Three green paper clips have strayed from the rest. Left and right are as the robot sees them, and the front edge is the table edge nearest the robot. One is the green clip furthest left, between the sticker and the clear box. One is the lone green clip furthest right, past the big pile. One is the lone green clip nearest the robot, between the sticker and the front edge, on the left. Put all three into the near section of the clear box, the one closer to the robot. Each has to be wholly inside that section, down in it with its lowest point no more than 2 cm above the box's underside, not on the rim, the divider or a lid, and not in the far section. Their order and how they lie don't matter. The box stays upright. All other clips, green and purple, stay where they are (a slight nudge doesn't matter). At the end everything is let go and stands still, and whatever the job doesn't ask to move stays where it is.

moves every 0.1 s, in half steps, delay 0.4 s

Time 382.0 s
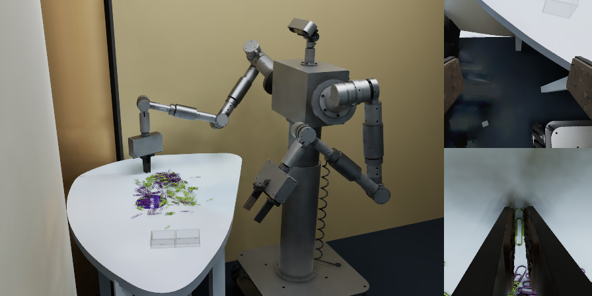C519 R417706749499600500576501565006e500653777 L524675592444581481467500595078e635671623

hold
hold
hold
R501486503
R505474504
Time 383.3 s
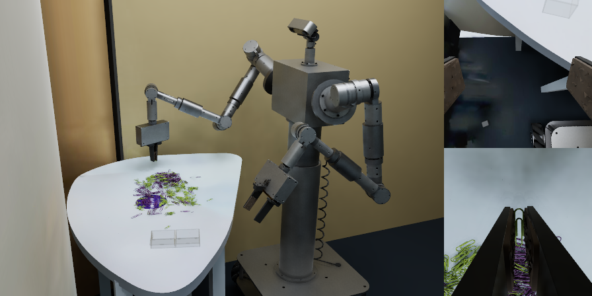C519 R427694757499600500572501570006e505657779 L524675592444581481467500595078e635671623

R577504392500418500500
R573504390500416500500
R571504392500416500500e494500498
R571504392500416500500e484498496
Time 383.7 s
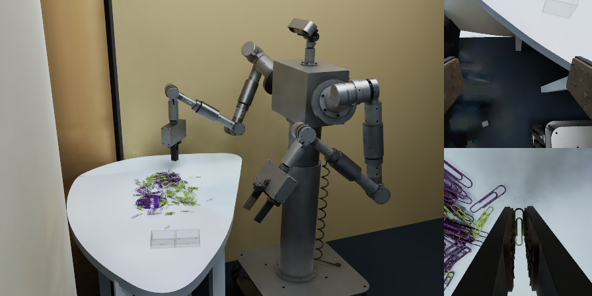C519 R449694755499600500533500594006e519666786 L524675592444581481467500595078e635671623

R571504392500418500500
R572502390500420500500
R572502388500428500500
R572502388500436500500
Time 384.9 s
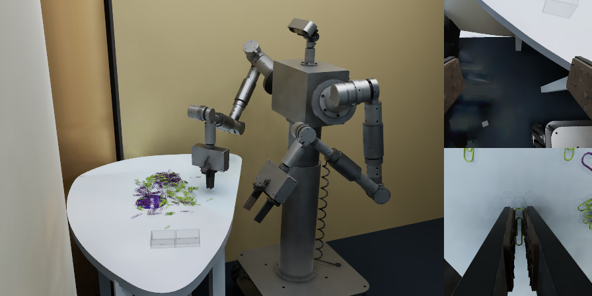C519 R489700695500600499414500550006e518660773 L524675592444581481467500595078e635671623

R499502502500498500506
hold
hold
hold
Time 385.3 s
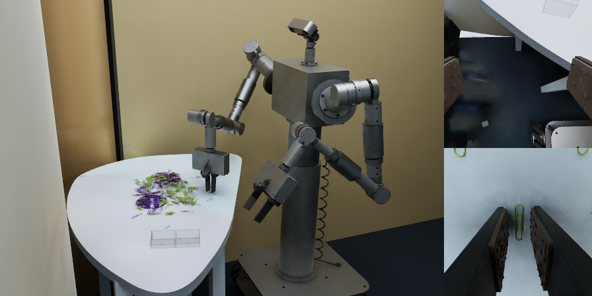C519 R489704695500600499414500550019e518661775 L524675592444581481467500595078e635671623

hold
hold
hold
hold
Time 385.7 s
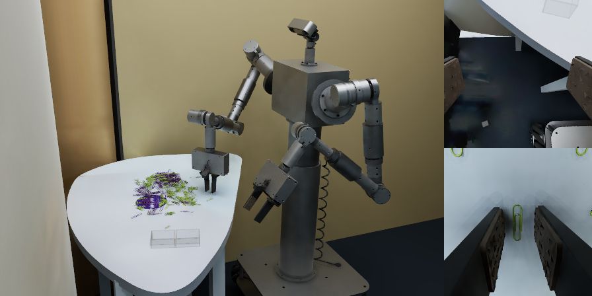C519 R489704695500600499413500550022e517661775 L524675592444581481467500595078e634671623

R497486501 L490502505
R497472503 L480504510501500496500
R493446514 L454508522503500491494
R487424525 L429510532504500489494
R466438560500500500508e459500526 L405514545506490483487
R452458593500500500508e457514555 L391516550509478476489
R440474614502502501512 L382512555513470475485
R438480618500502500510 L380510557515464476488
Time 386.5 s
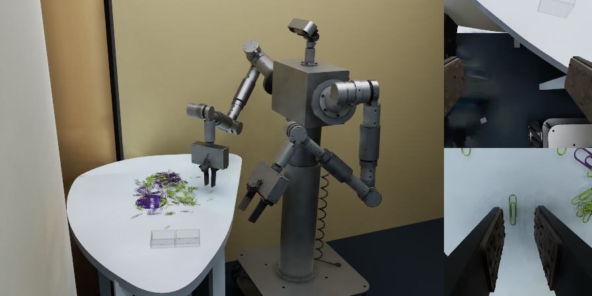C519 R488696698500600499413500550022e515660775 L517677595449584482467500594075e622673621

R437482622 L382512557518460474486
R438482620 L382512557520458475489
R445484606 L382512557521460478493
R452486591 L383512560522462480495
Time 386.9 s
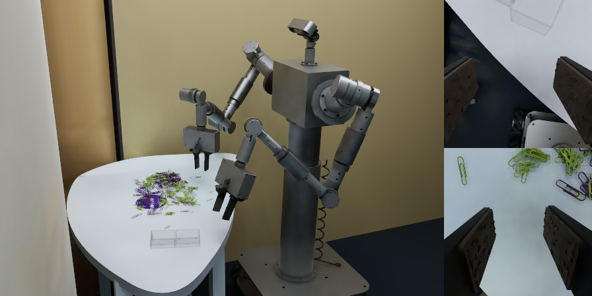C519 R478686716500600499413500549038e507662785 L496682605469593482449500586056e587672621

R467490562 L386512557521466484500
R479494539 L387510555519472488500
R492498516 L420526539511484493500
R499500504 L451540523
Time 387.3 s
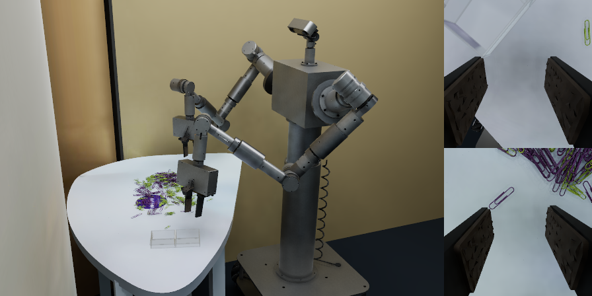C519 R466682739500600499413500550039e501664799 L473687616492599490425500566043e556660628

L480540510
L495530502
L500522500
L500518500
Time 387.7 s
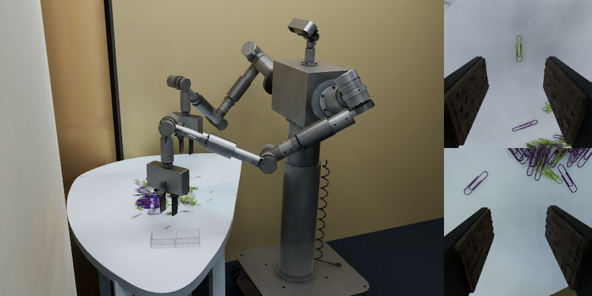C519 R461681747499600499414500550039e498665805 L453692625500600500415500552041e539646630

L500510500
hold
hold
hold
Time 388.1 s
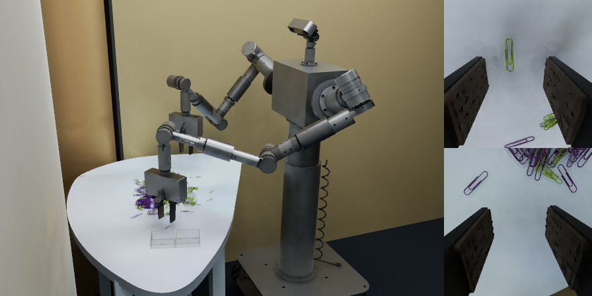C519 R461681747499600499414500550039e498665805 L452698626500600500415500552041e539646630

hold
L503510492500498500495
L503520486500496500495
L504526489500496500494
L502526494500498500494
L501518498500500500494
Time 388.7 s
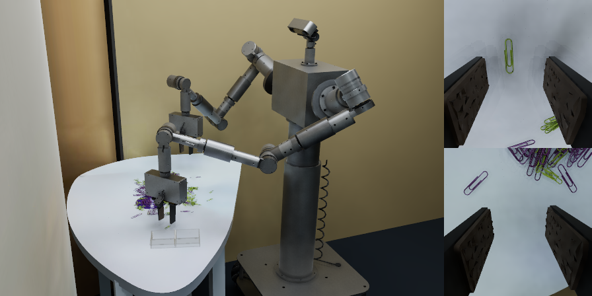C519 R461681747499600499414500550039e498665805 L452700626500600500415500552040e540647630

L501512498500500500494
L501506498500500500494
L498502499500500500494
L497502501500500500494
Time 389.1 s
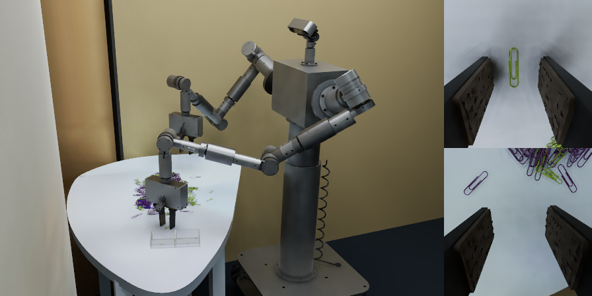C519 R461681747499600499414500550039e498665805 L452705625500600500414500551032e541648630

L497502501499500502494
L503502499500500500494
L502498501500500500494
L500500500500500500494
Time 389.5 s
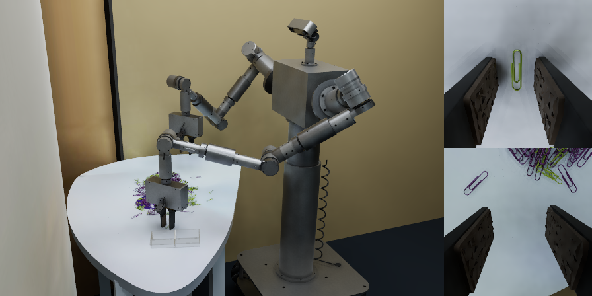C519 R461681747499600499414500550039e498665805 L453705624501600500414500550026e541648630

L500500500500500500494
L500500500500500500494
L500500500500500500495
L498500499500500500495
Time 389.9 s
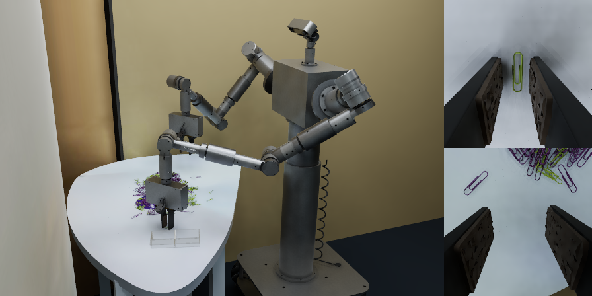C519 R461681747499600499414500550039e498665805 L453705624500600500413500550018e541648630

L500500500500500500495
L500500500500500500495
L500500500500500500495
L500500500500500500495
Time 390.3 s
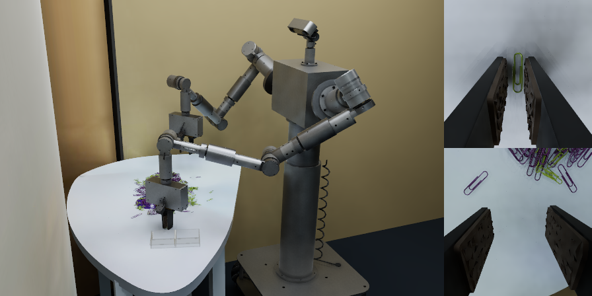C519 R461681747499600499414500550039e498665805 L453705624500600500413500550010e541648630

L500500500500500500495
L500500500500500500507
hold
hold
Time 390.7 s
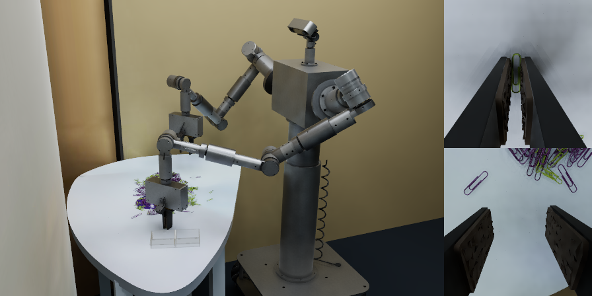C519 R461681747499600499414500550039e498665805 L453705624500600500413500550006e541648629

hold
hold
L501488498
L504478495
L508452488
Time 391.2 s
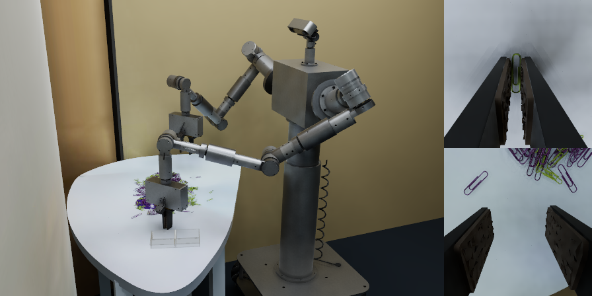C519 R461681747499600499414500550039e498665805 L453705624500600500413500550007e541648629

L512430485
L524436462500514500500
L540452442500526500500
L543478439500550500500
L539498446500572500500
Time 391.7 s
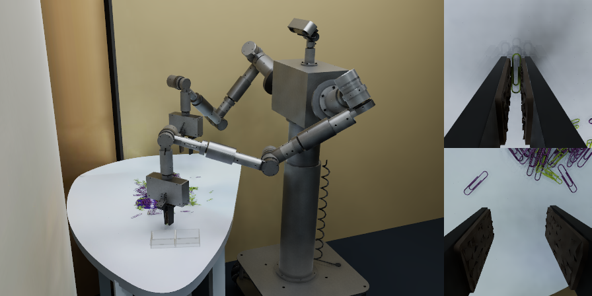C519 R461681747499600499414500550039e498665805 L454699623501600500413500550007e541648629

L537504450500576500500
L535504451500576500500
L531504454500564500500
L530502458498554499500
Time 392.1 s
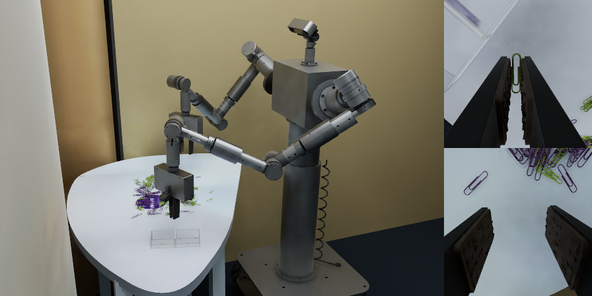C519 R461681747499600499414500550039e498665805 L461690613500600500433500574007e544650622

L522502470498536499500
L514502478500520500500
L508500490500510500500
L503500497
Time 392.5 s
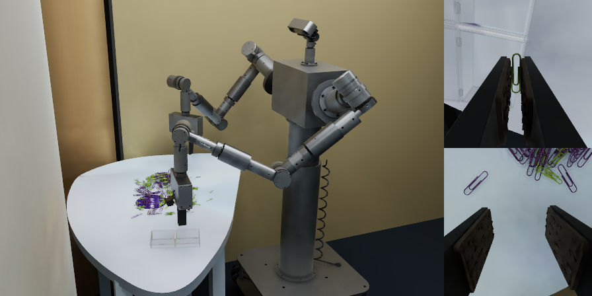C519 R461681747499600499414500550039e498665805 L468690603500600500479500598007e549653612

hold
hold
hold
L501512496500500500490
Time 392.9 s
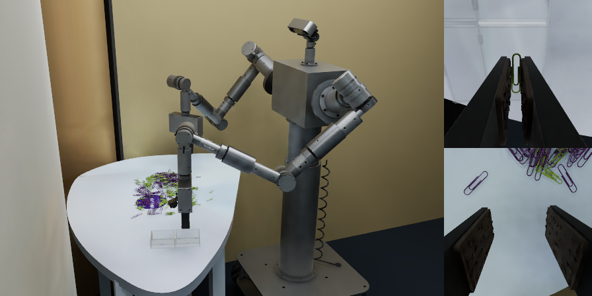C519 R461681747499600499414500550039e498665805 L470690599500600500493500600007e552654608

L500526494
L499546496
L501560498
L502546501
L503528499
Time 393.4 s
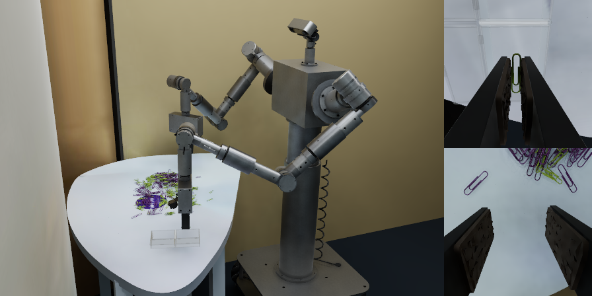C519 R461681747499600499414500550039e498665805 L470692599499600500493500600006e553654608

L500512500500500500514
L500504500500500500512
hold
hold
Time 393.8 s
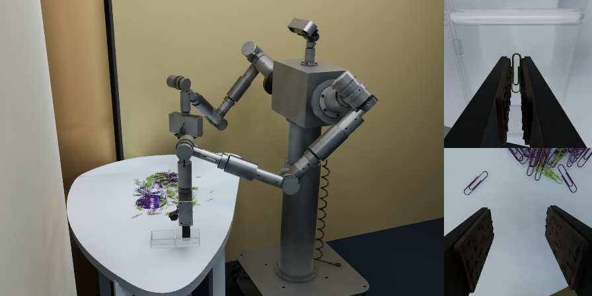C519 R461681747499600499414500550039e498665805 L470702598500600500493500600006e555656609

hold
hold
hold
hold
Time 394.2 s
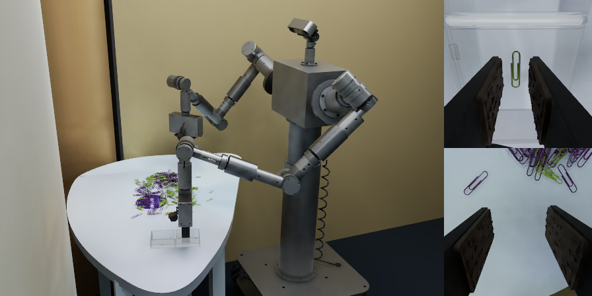C519 R461681747499600499414500550039e498665805 L470702598499600500493500600019e556656609

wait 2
L502488501
L500476500
L499450502
L501426504
L508442543
L517468583
L522490604501534498504
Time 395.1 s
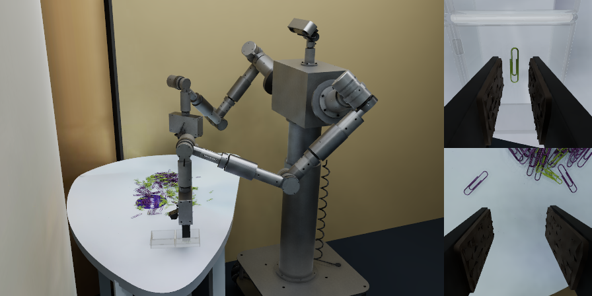C519 R461681747499600499414500550039e498665805 L471699599500600500494500600019e555656609

L523502602501566498500
L521508590500576500505
L518508579500578500500
L517506570500578500505
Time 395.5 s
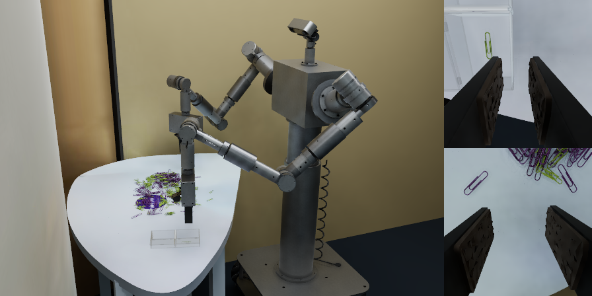C519 R461681747499600499414500550039e498665805 L473689610499600499498500600019e553656613

L516506567500580500500
L517506566500580500505
L516504563500578500500
L514504560500578500500
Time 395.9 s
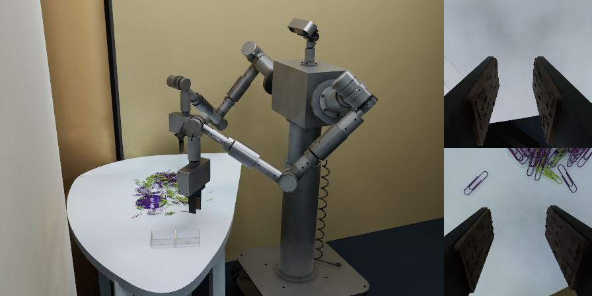C519 R461681747499600499414500550039e498665805 L477690626500600500546500589025e555658616

L514504560500580500500
L516504563500580500500
L515504565500578500500
L514504567500578500500
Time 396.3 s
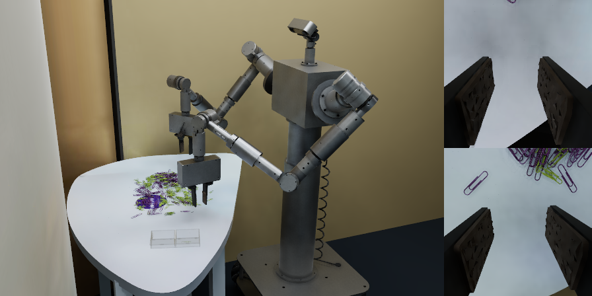C519 R461681747499600499414500550039e498665805 L480691642500600500592500540032e556658616

L514504569500580500500
L517504576500580500500
L519504583499578502500
L515516571499552502500
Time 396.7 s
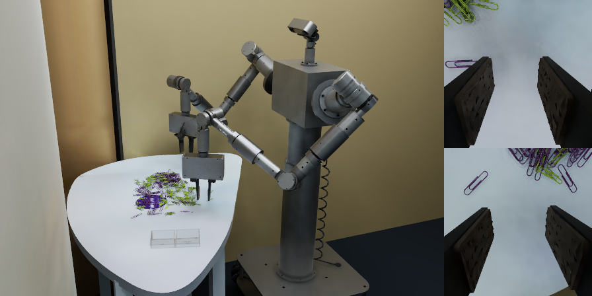C519 R461681747499600499414500550039e498665805 L484692656500600500598500481032e554656615

L512530555500528500500
L506532530498514499500
L504528508
L502520501
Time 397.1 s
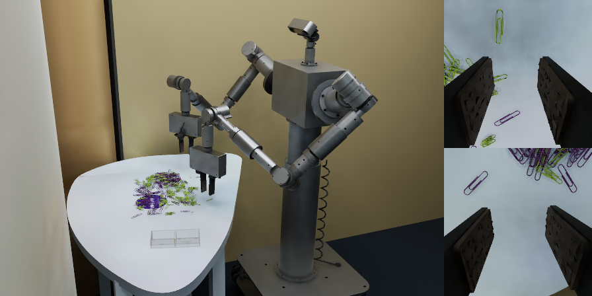C519 R461681747499600499414500550039e498665805 L487693671499600500573501431032e551654617

L500516500
L500510500
hold
hold
